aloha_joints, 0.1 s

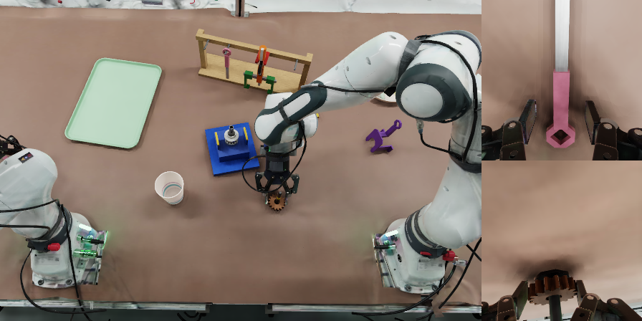R joints 33 31 21 -127 29 124 37, 120 -126 19, -72 -3 -70, -6 -99 10, 57. L joints 49 7 -5 -164 0 173 -8, 240 772 10, -1 -1 -100, 80 -60 -1, 51. Camera -262 6 1100, 44 -1 -90, 1 -100 2
[0.864, 0.130, -0.082, -2.864, 0.007, 3.018, -0.138, 0.59, 0.575, 0.546, 0.361, -2.223, 0.502, 2.162, 0.651, 0.67]

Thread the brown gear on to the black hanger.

[0.864, 0.130, -0.082, -2.864, 0.007, 3.018, -0.138, 0.60, 0.574, 0.542, 0.362, -2.227, 0.504, 2.167, 0.647, 0.20]
